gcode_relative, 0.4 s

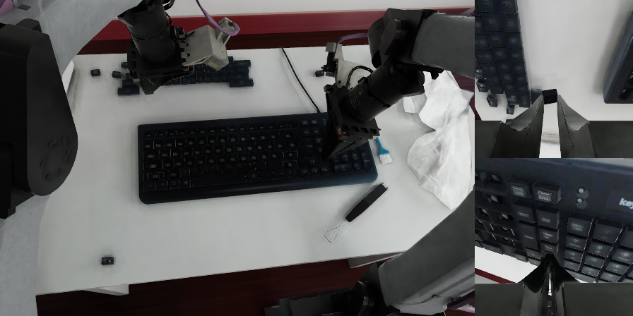R 268 -244 32, 2 34 -94, -3 -94 -34, 0. L 431 53 47, 3 -12 -99, -100 0 -3, 14. Camera 45 -1 558, 40 -14 -91, -16 -98 8

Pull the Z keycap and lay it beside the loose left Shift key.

T2 G91 G1 X0.5 Y0.2 Z0.1 A0.0 B0.0 C0.0 S7.7
